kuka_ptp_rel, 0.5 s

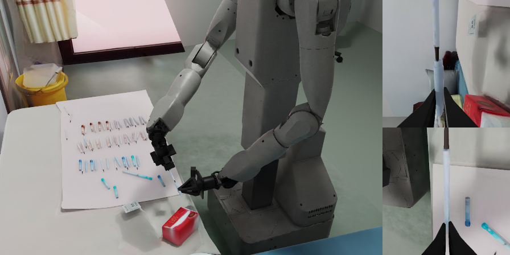R joints -26 -12 56 58 43 -36 75, 458 -10 128, -24 0 -97, 97 0 -24, 3. L joints -3 12 -40 -49 -52 20 -56, 448 130 117, 100 0 0, 0 0 -100, 10. Torso joints -275. Base. Camera 831 1342 1298, -28 -78 -56, -94 33 0

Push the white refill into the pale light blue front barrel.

R: PTP_REL {A1 -0.13, A2 1.22, A3 -0.29, A4 -0.82, A5 1.34, A6 -0.43, A7 0.25}
R: GRIP(0.9)
L: PTP_REL {A1 0.00, A2 0.00, A3 0.00, A4 0.00, A5 0.00, A6 0.00, A7 -0.08}
L: GRIP(5.2)
